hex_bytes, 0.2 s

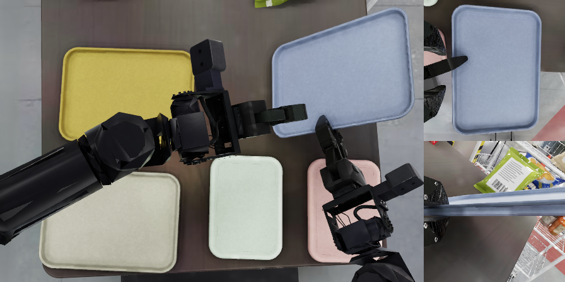R 245 895 134, -10 49 87, 67 68 -31, 12. L 154 772 128, 71 68 19, 68 -73 7, 43. Camera 851, 1 99 10, 100 -1 0

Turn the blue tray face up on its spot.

6C876E88184E70CA63FFF7B456D7C289379D81187C
